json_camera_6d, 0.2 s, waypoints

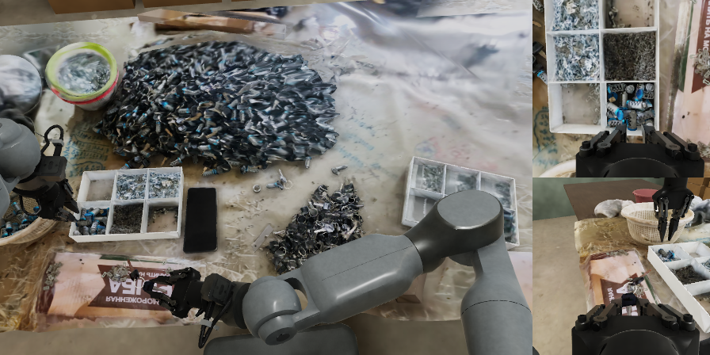R -237 225 808, -82 5 57, 25 -86 44, 21. L -441 89 906, 1 46 89, 4 89 -46, 22. Camera 931, 0 -46 -89
{"right": {"position": [-0.237, 0.225, 0.808], "rotation": [-0.513, -0.508, -0.692, 0.253, -0.860, 0.444], "gripper": 0.021}, "left": {"position": [-0.441, 0.089, 0.906], "rotation": [0.999, -0.037, 0.013, 0.039, 0.888, -0.457], "gripper": 0.022}}

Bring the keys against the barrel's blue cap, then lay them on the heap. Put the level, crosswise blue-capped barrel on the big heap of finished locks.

{"right": {"position": [-0.237, 0.225, 0.808], "rotation": [-0.513, -0.508, -0.692, 0.254, -0.860, 0.444], "gripper": 0.000}, "left": {"position": [-0.443, 0.091, 0.910], "rotation": [0.999, -0.037, 0.014, 0.040, 0.888, -0.458], "gripper": 0.021}}
